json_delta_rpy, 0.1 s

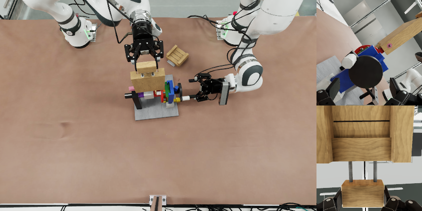R 500 -21 428, 99 13 -2, -13 99 0, 69. L 462 165 169, 11 -99 0, -56 -6 83, 89. Camera 827 30 932, -34 -2 -94, 0 100 -2

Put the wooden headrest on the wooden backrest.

{"right": {"position": {"x": -0.4, "y": -0.5, "z": -2.6}, "grip": 0.32}}
